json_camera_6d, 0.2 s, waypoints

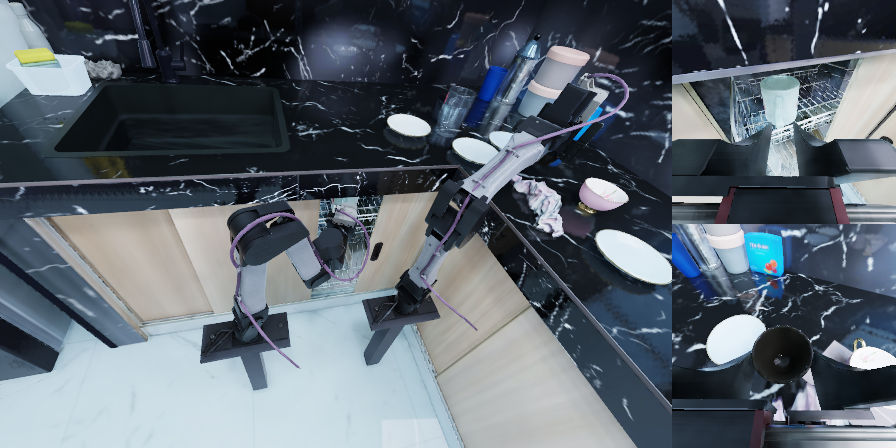R 589 -215 746, 74 -23 63, 61 62 -50, 77. L 23 -27 866, 19 -80 57, 98 21 -3, 33. Camera 416, 11 -68 -72
{"right": {"position": [0.589, -0.215, 0.746], "rotation": [0.270, -0.751, -0.602, 0.611, 0.617, -0.496], "gripper": 0.077}, "left": {"position": [0.023, -0.027, 0.866], "rotation": [0.098, -0.560, -0.823, 0.977, 0.210, -0.027], "gripper": 0.033}}

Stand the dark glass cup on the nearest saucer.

{"right": {"position": [0.588, -0.215, 0.743], "rotation": [0.256, -0.747, -0.614, 0.611, 0.617, -0.496], "gripper": 0.071}, "left": {"position": [0.023, -0.027, 0.867], "rotation": [0.095, -0.563, -0.821, 0.977, 0.209, -0.031], "gripper": 0.034}}
